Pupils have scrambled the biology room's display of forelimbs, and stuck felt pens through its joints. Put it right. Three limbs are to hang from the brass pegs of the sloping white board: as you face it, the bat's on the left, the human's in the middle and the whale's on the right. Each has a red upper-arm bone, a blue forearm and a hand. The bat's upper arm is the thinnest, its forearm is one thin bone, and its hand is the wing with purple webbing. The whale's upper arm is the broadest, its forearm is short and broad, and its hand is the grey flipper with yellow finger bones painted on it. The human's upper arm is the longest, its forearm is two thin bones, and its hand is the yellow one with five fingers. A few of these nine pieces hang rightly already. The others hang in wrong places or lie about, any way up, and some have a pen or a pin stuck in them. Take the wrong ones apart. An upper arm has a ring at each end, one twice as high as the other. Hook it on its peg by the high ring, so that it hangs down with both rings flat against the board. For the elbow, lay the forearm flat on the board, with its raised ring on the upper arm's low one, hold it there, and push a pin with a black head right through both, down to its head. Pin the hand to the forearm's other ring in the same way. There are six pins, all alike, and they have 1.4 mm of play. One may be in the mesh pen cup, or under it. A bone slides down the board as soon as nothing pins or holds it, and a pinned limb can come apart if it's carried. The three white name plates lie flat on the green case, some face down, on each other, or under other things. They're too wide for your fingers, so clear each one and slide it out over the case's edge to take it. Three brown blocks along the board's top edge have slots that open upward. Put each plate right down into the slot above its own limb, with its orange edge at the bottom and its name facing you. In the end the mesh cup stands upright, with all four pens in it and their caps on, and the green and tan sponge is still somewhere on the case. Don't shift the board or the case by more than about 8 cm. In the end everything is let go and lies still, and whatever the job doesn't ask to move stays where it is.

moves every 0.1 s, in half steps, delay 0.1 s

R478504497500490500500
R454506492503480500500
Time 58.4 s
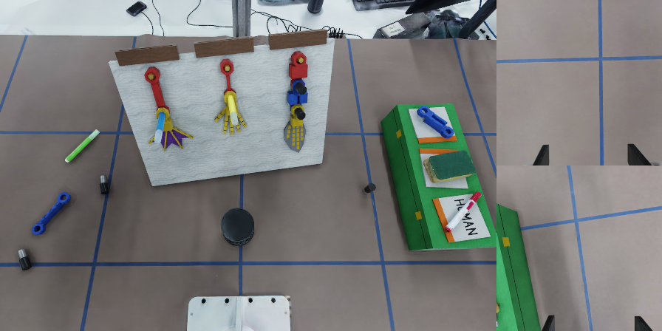C570 R698644316498600492599500486089 L288647314490599504600510501088

R409512485504462502500
R374516479505448504500
R337522472505434506500
R311526466506424508500
R294528464507416512500
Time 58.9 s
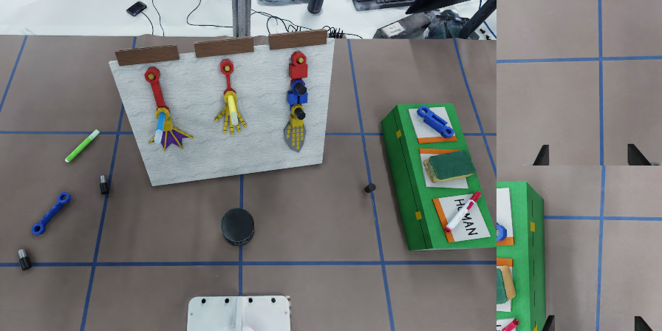C570 R684646314499600494600502507089 L288647314490599504600510501088

R284528461505414514500
R279528460506412518500
R277528459506412518500
R276530457506414521500
R276530457507416522500
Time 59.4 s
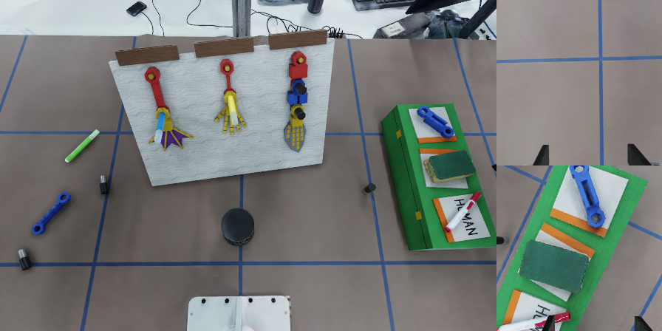C570 R652650308494600495587508549089 L288647314490599504600510501088

R276530457506418525500
R275528458506418528500
R272528458507420530500
R272528458507422530500
R272528458507424532500
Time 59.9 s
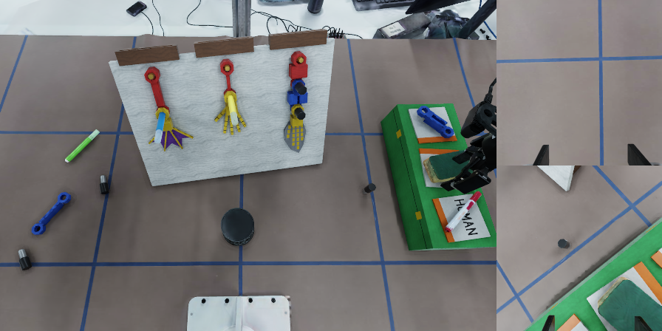C570 R619655302483598493557515581089 L288647314490599504600510501088

R272528458508426534500
R272528458508430534500
R275528458507432537500
R275528458507434537500
R275528458507436537500
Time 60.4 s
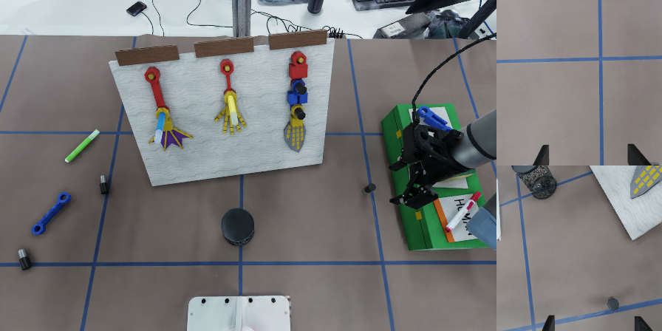C570 R585659297470595488520518596089 L288647314490599504600510501088

R275528458507438537500
R273530457509440538500
R273530457509444538500
R275528455509446538500
R275528455509448538500
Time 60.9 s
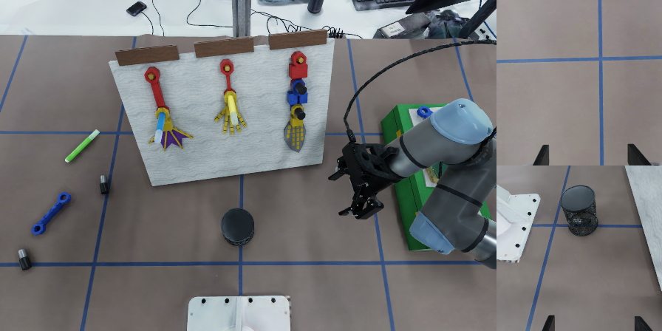C570 R551664291457588480485514598089 L288647314490599504600510501088

R276528457507450537500
R289526460508454534500
R300524462507460532500
R333520467506468525500
R363516473506474521500
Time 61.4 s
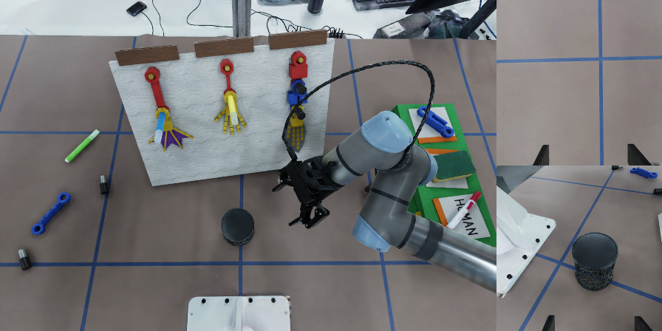C570 R519668285447580472459505591089 L288647314490599504600510501088

R407510482504482515500
R442506489502488509500
R468502494501494504500
R484500495
R490500497
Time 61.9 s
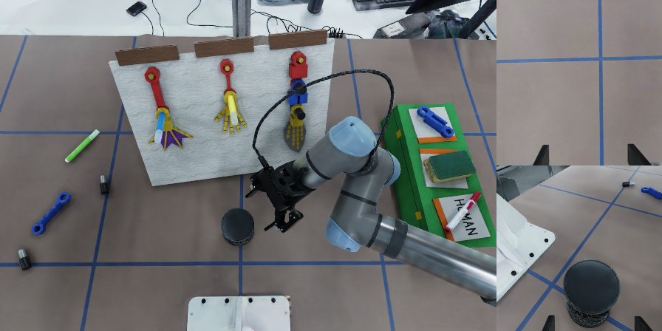C570 R506670282444577468451500587089 L288647314490599504600510501088

R496500498
hold
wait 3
R483502490
R466504481
R453512473
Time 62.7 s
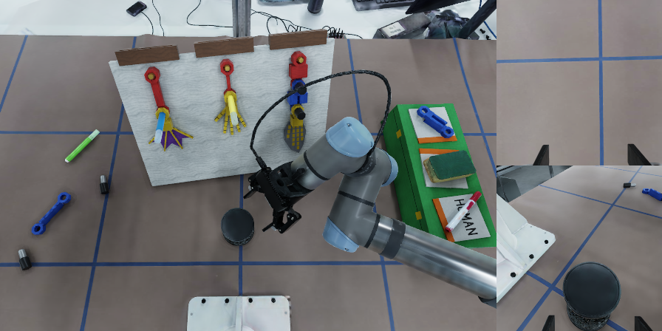C570 R504670281444577468450500587089 L288647314490599504600510501088

R446520471
R450526473
R455528476
R463530480
R468530484
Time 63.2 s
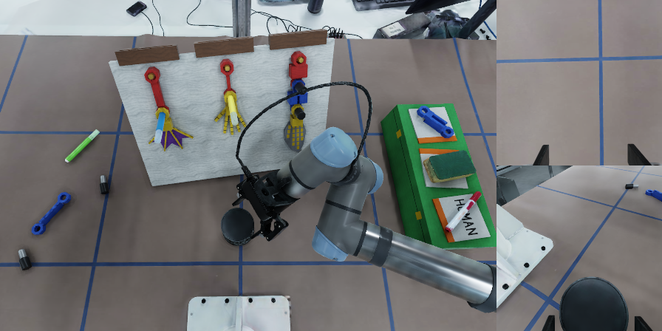C570 R497673277444577468450500587089 L288647314490599504600510501088

R479524488500500500474
R487518492500500500474
R492510496500500500474
R496506498
R499504498500500500478
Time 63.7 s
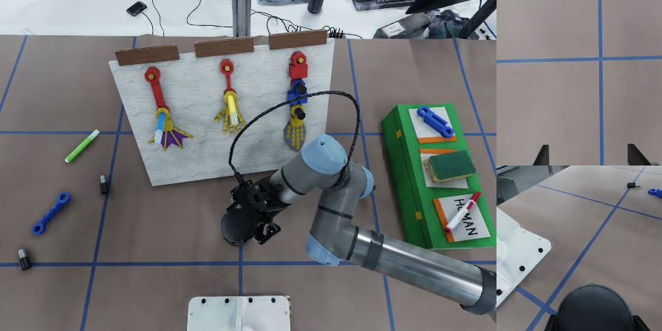C570 R494676276444577468450500587085 L288647314490599504600510501088

R500504500500500500478
R500504500500502500478
R501504502
R503504500
R503504500
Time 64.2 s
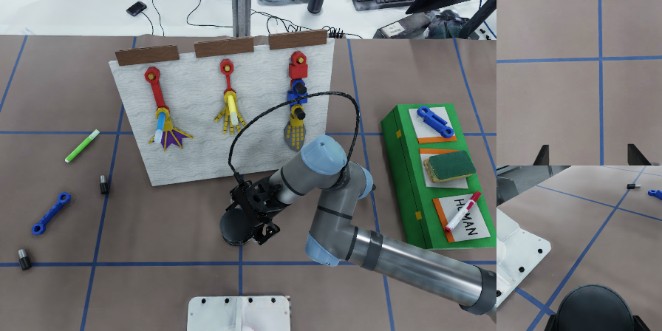C570 R493676275444576468450500587085 L288647314490599504600510501088

R503504500
R503504500
R503504500
R503504500
R504504502
R504504502
R504504502
R504504502
R504504502
R504504502
R503504500
R503504500
R503504500
R503504500
R503484500 L523500498506500501500
R503464500 L545498494510500503500
R503440500 L587496490518498501500
R501416502 L622494484526496501500
R501396504 L659492479532492496500
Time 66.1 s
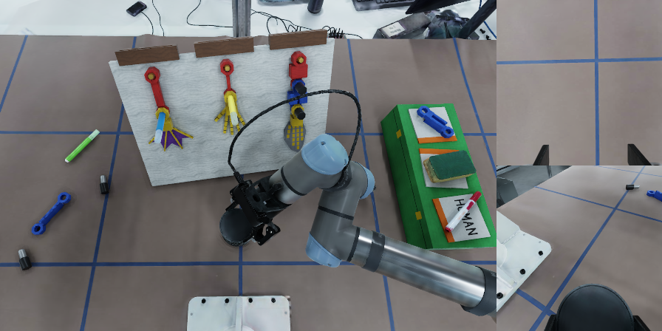C570 R493673275444577468451500587085 L292647314490599507599510501088

R501382504501500502490 L687490476536488491500
R492376516507502510490 L704490473538486481500
R482374526513504518490 L716488472538484474500
R464366549523512531490 L720488471537480465500
R447358569529518543490 L723488469533478458500
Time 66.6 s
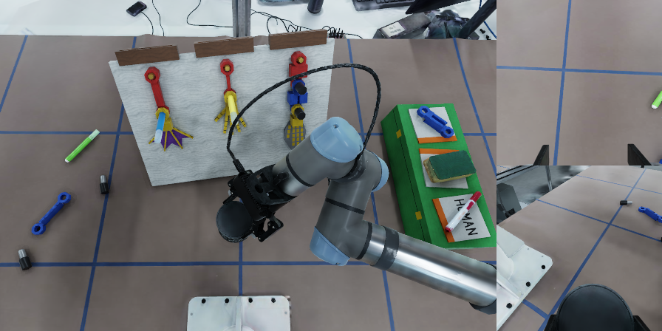C570 R492656277441575470452497587085 L320646311494597525600504509088

R438352581533522551490 L723488469529476449500
R434352586533522555490 L725486467525474439500
R442368576528520551490 L725486467519472431500
R449386565522516543490 L725486467512472426500
R466420545515512531490 L725486465505470419500
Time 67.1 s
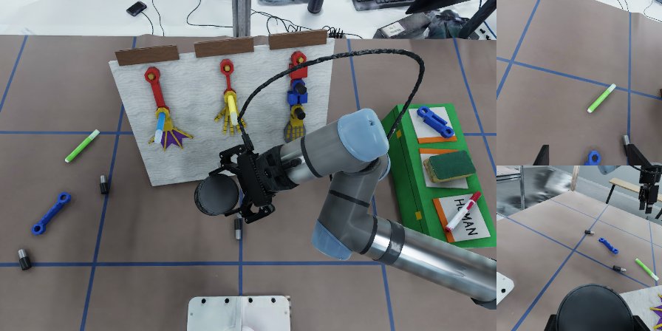C570 R484636288423562488464472589085 L353644306515591540595476520088

R480448530509508518490 L725486465498470414500
R488470517504504512490 L725486465491470407500
R494484509502502506490 L724488466483468403500
R496490505 L724486466475470399500
R498492504 L724486466467470395500
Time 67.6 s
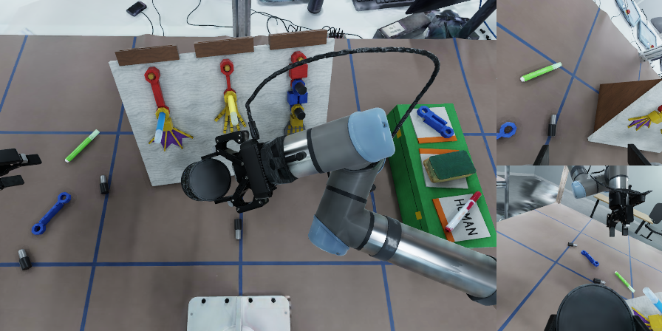C570 R480629292416554494471465589085 L387643302546577544571438534088

R500494503 L723486464457472392500
R500496503 L720486464452474391500
L717486463443478390500
L713484464439482391500
L707484466433486393500
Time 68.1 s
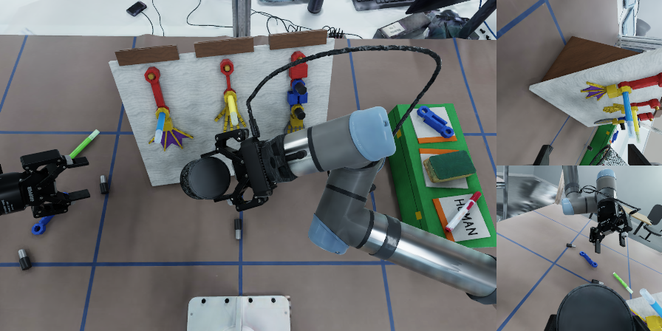C570 R480628293416554495472464589085 L421641297577551540523421556088

L702484467430490395500
L686486469430494402500
L671488472432496411500
L641490478442500429500
L613492481451502441500
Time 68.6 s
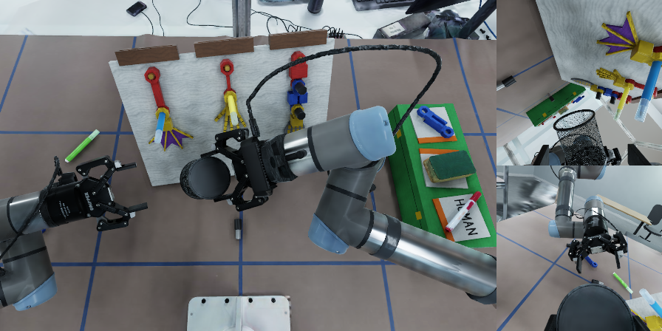C570 R480628293416554495472464589085 L450639292593517532482444581088

L576494488466502461500
L547496493479502476500
L525498497488500487500
L513500498495500494500
L506500498
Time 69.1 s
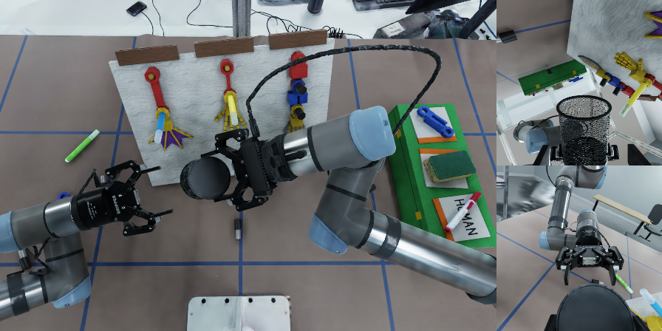C570 R480628293416554495472464589085 L461638290595503530473464589088

hold
hold
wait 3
L520494507501500494500
L543490511504502489500
L562486516505502486500
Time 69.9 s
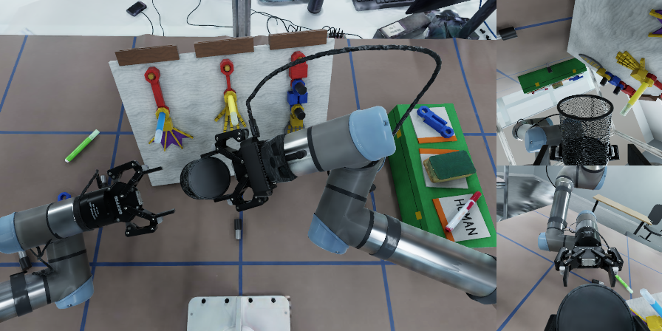C570 R480628292416554494472464589085 L463637290595502530473465589088

L576486521505504486500
L576488521503502490500
L573492521502502493500
L555494517
L536496511
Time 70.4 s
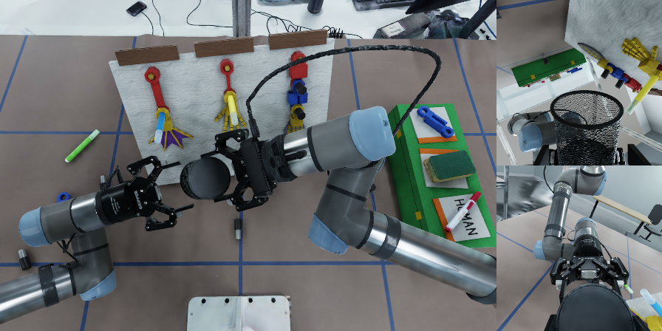C570 R480628292416554494471464589085 L473636293596496529472465589088

L520498507
L509498506
L504500505
hold
hold
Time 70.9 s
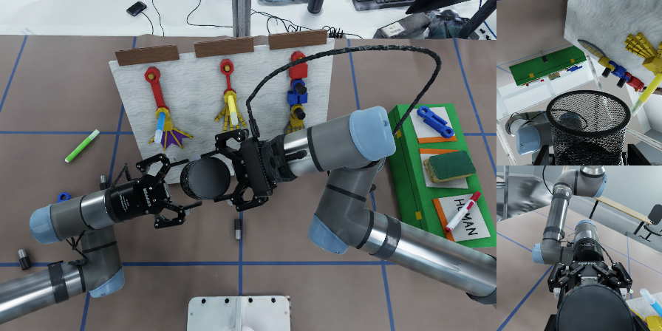C570 R480628292416554495472464589085 L476635294596495528472464589088

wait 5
L507500500
L514500502
L522498503
L529498506
L533498508
L536498508
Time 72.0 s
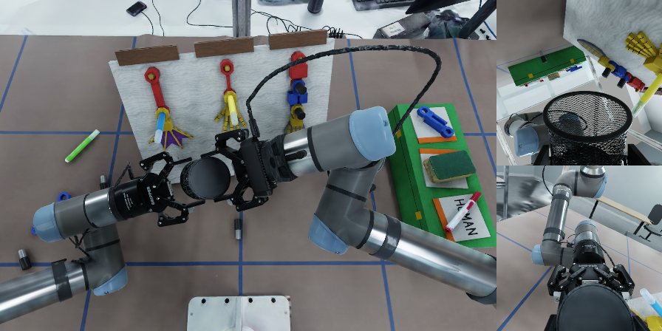C570 R480628292416554495472464589085 L478635295596495528472464589088

L528498507500500500476
L521500504500500500476
L511500502500500500476
L506500501
L503500500500500500477
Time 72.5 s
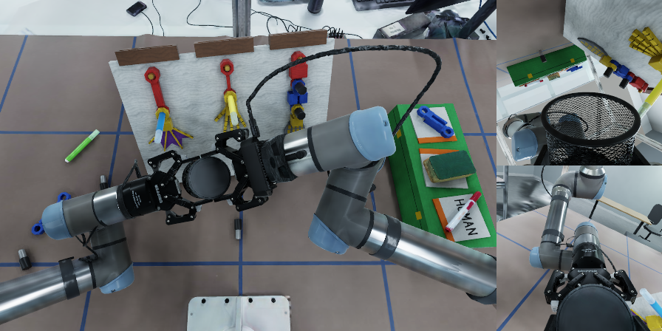C570 R480628293416554495472464589085 L482635296596495528472464589087

L503498500500500500477
L503498500500500500477
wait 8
R500500500500500500514
hold
hold
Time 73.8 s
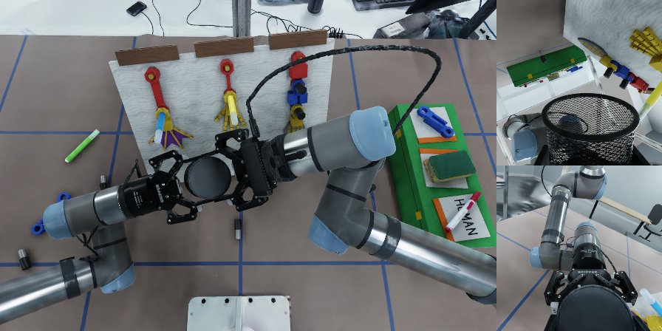C570 R480628293416554495472464589085 L482635296596495528472464589087

hold
hold
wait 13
R512494499
R523486501
R536476501 L481502494498498501490
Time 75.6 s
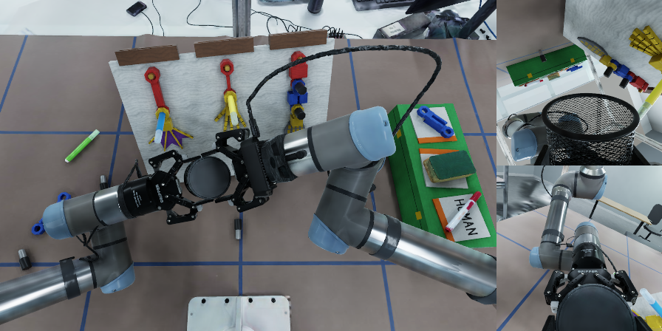C570 R480628292416554495472464589089 L482635296596495528472464589087

R548468504 L460504487496496505490
R564464505499502498500 L435508476490484517490
R576462506496502495500 L415510466486474528490
R602476504486508485500 L389516455481458549490
R626490501478514477500 L368518446480448567490
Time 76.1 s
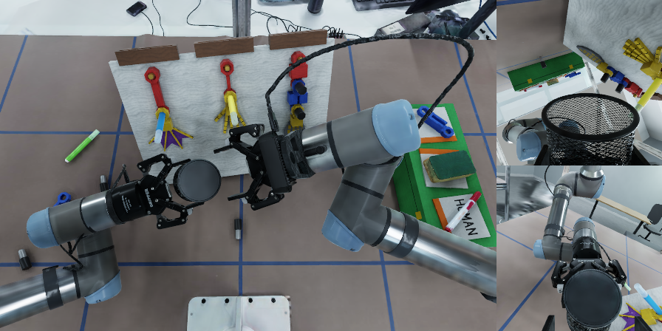C570 R488624293416554495472465589089 L476636294594502534469466589087

R656510499465526463493 L350520439484442586490
R680524498455534453493 L337520432490442600490
R698534495448544447488 L333520430500448610490
R710540494443550443488 L332518428510456617490
R716542492439556441489 L348520429522470621490
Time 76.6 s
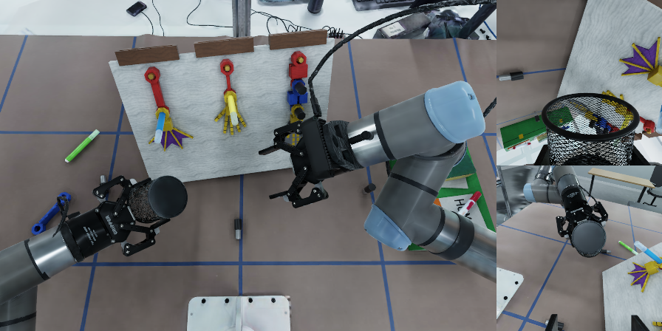C570 R511626293427569494480487597082 L454641285570543557461457581087

R718542492436560441491 L366520430531482622490
R718542492434566442491 L395526433542496621490
R718542492434572442492 L422530436550506617490
R717540491433578443491 L455534439559518613490
R717540491433584443492 L480538440566528608490
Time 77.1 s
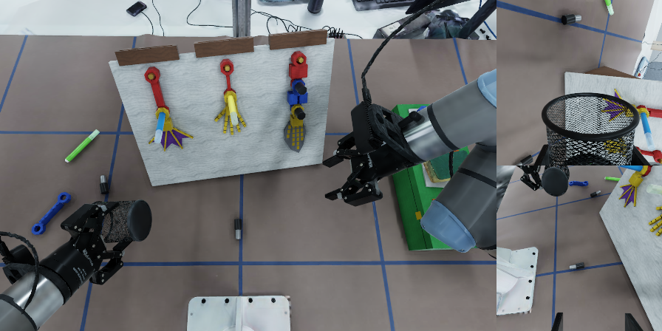C570 R544633292449585488513522597071 L435646275528564572490427568087

R714538490432588446491 L508540444571538602490
R710538491433592447491 L529544446573546598490
R703536491433594450491 L548550447573552595490
R697536490434596452492 L563554448572556591490
R692534490435598456491 L579556449571560589490
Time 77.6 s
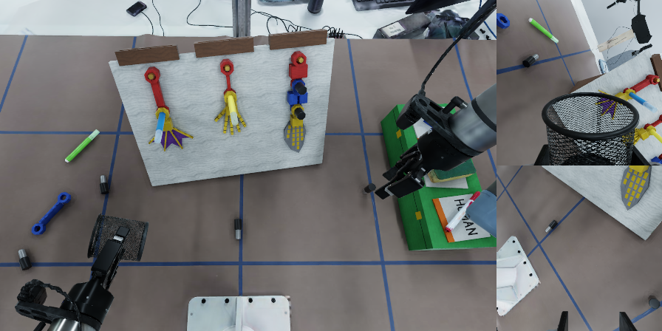C570 R576639291466591475561541568061 L435652267513544589544417535087

R687536490436600458493 L590560450570564588490
R681534492437602459492 L603566451567570587490
R677534493439604461493 L613570451564572587490
R672532494441606464493 L629578449558578589490
R670532494442608466493 L643586448554580589490
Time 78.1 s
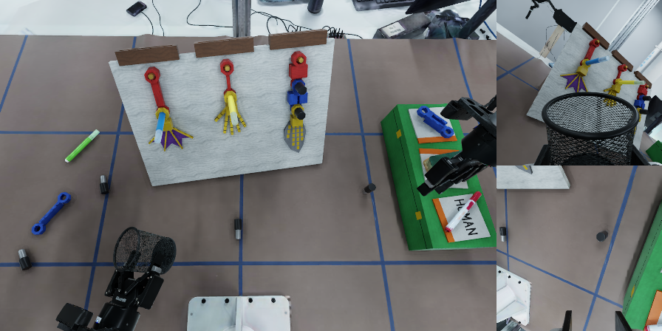C570 R604645290470587462592537513051 L448661261529519594581442487087

R665532494443608467493 L646588451543578585490
R662532494443608470494 L644588453535576581490
R649530496448602474494 L625578460525564567490
R636526496451596477494 L604566465516552555490
R612522497461582481500 L571546478510536537490
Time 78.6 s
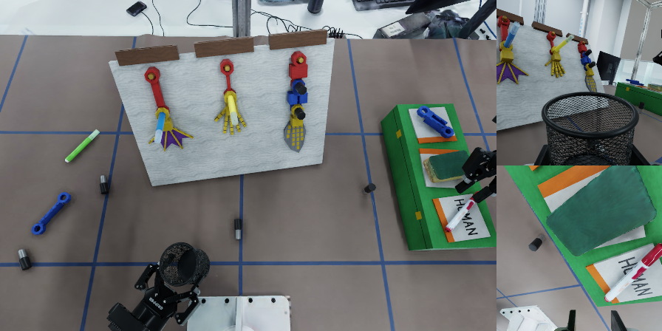C570 R629649289461581455587516453043 L469673254556517581583486445087

R590518498466568485500 L544530485505522524490
R562512499478546491500 L524516492502512513490
R539506499486528495500 L511508494502506506490
R522504499493516498500 L505504496
R512502499496508498500 L503502498
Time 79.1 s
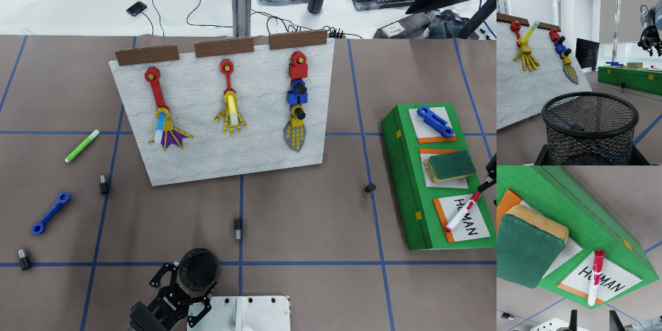C570 R641652289453577457568501427040 L476677252563522574576498435087

R506500501
hold
hold
hold
hold
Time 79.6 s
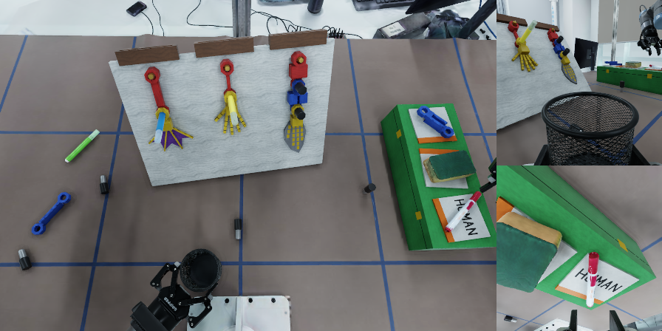C570 R642652289452577457566500425040 L476678251564522574576499435087

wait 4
R500520497 L500516500
R501540494 L500530500498500501490
R500560490 L500542500
R498574484 L500550500497500502490
R493572480 L500546500
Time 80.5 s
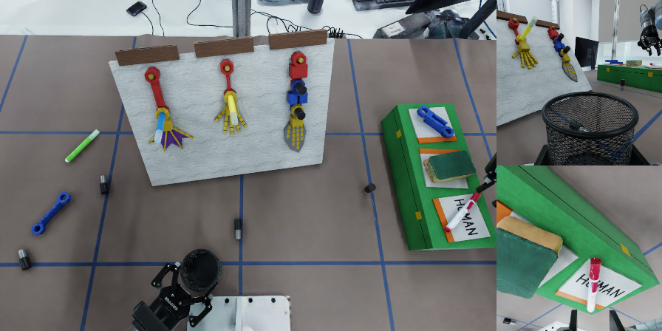C570 R642656289452577457567500425040 L476680252563522574576499435087

R488566477 L500540500
R482558476 L500528500
R478550474 L500518500
R482536479500500500461 L500510500
R488524484500500500461 L500506500
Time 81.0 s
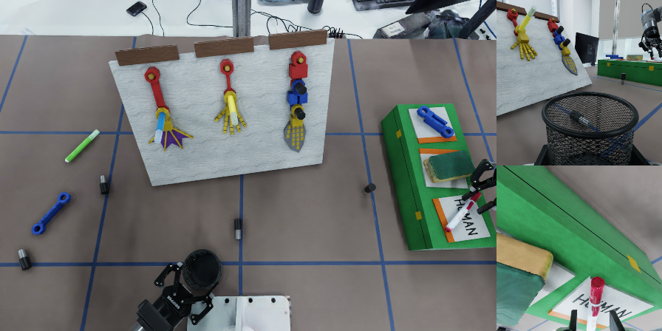C570 R640665286452577457567500425040 L476686251563524574576499435087

R493514488500500500461
R497506492
R501504494498500501473
R501502494498500501487
R502502496498500501487
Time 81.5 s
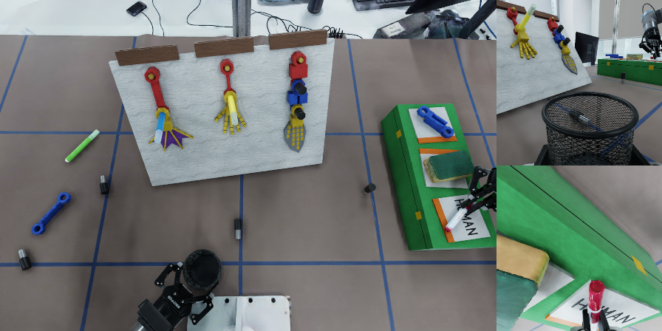C570 R639667285452577458567500426014 L476687251563524574576499435087

R502502496498500501487
R502502496
hold
hold
hold
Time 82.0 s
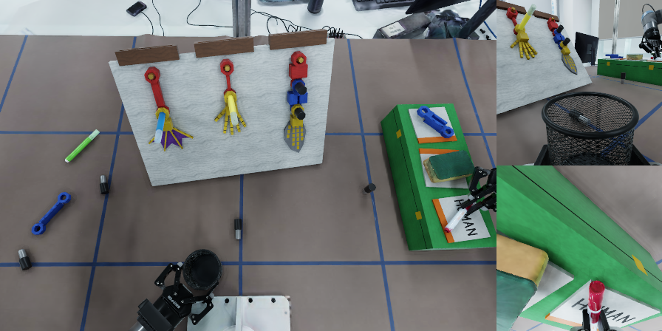C570 R639667285452576457567501426014 L476686251563524574576499435087

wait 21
R502480499 L500500500500500500514
R502458499
R495438496500498497490
R486422498502496499490
R456424491504486502490
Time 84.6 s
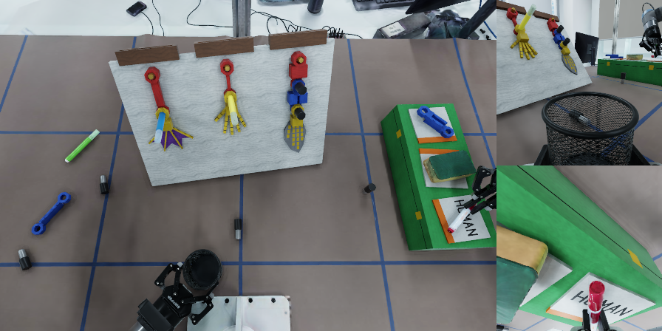C570 R639664284452576457567500426014 L476686251563524574576499435087

R428428484506478505490
R385434473510466510490
R353438463511456512490
R325440456514448515490 L494496492
R310440452514444519490 L485494484
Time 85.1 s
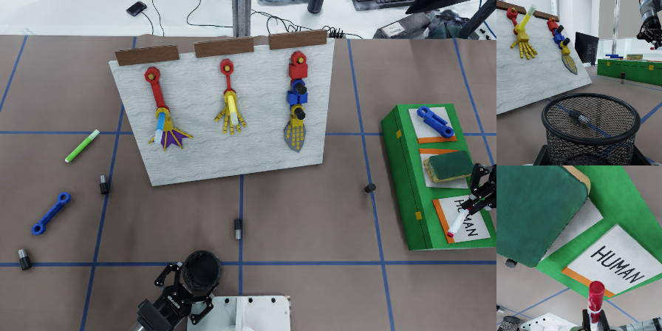C570 R626654282456577453576505435014 L476686251563524574576499435088

R300442449518440521490 L477490472
R296444447519438523490 L469486465
R292448448528430524490 L456480451
R290454449533424525490 L444476442501498502500
R289462450545418527490 L425468449505494506500
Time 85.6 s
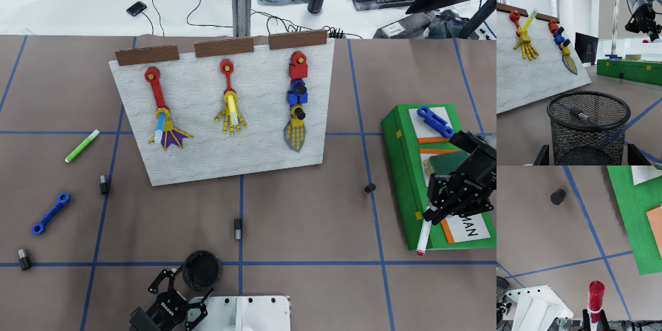C570 R597646274463577448591518463014 L472685247563524574576499435088

R287470451553412528490 L411462461510490513500
R285478453564412532490 L382448488515482526500
R284482454572412536490 L360438512517476537500
R281488456577416540490 L337428532520470550494
R279492457582422544490 L319422545520468557494
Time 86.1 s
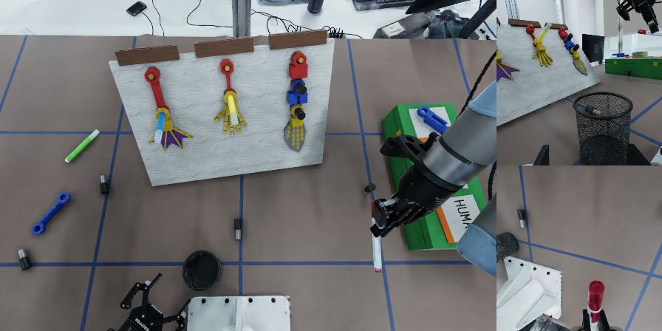C570 R565642267474586457593535514014 L457679243556525579580510440088

R277498459585430547490 L309416552516466565491
R276500460584440550490 L302414555512464570490
R276504460584452552490 L300414556508464574492
R274506461582462554490 L297412556503466578494
R276508460581474555490 L297414559498464581493
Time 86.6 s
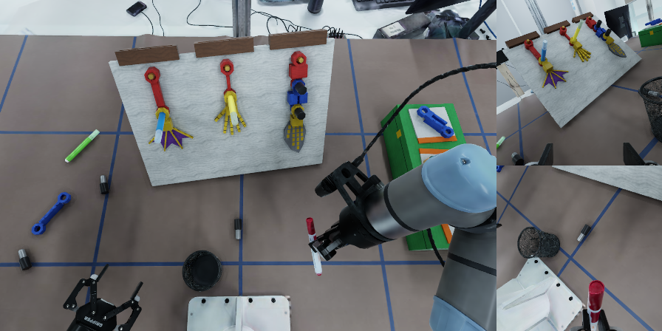C570 R533644261463592486570538561014 L428667250531532589580542457080

R277512461579484556490 L297416559492462583495
R280516462577498553490 L302422565488452584493
R281518461574510552490 L305426573485444584493
R298518463566522548490 L316436584478428578492
R314516464559528543490 L325446593475416571493
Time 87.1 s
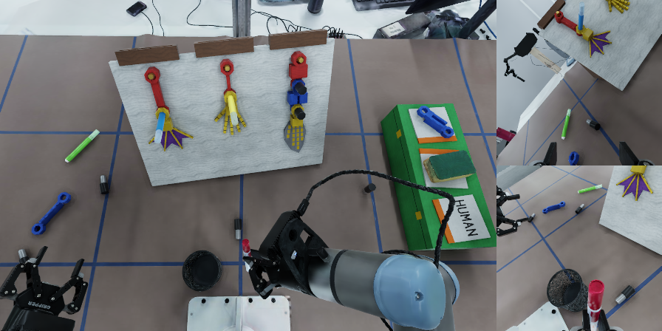C570 R499647256439577518556526579014 L398655261494541591563572472072

R349512471548530534490 L343462604467404559491
R378510476537528527490 L359476612460396547493
R420506482525520517490 L385494623452398533491
R450504490514514509490 L405508633444400519493
R474500495508508504490 L431526646435412503490
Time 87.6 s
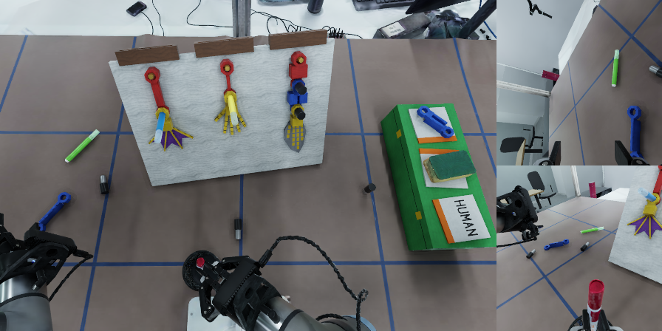C570 R477649252431558543562517576014 L374649277439543566547587487063

R486500498 L451538656428422491492
R493498500 L475554671419438475490
L493566682413450463492
L512576690409464451490
L528584696407476439492
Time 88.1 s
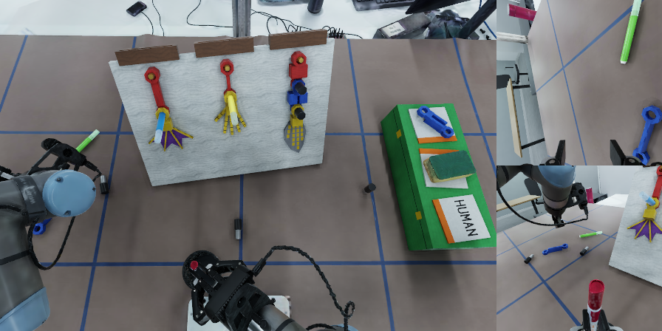C570 R474649251432556546564517575014 L366657299423562517557578475053

L540590697410488430490
L550592697413496423492
L550588685423502420491
L550582672432504421493
L542566643447504432494
